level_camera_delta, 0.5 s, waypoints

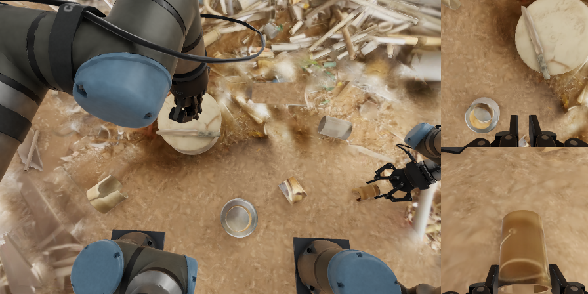R 542 879 151, -68 71 -21, -30 0 95, 52. L -66 456 250, 0 100 0, 39 0 92, 14. Camera 906, -2 94 34, 100 2 0

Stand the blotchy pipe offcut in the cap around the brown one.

R465441494500501500460 L500500500500500500499
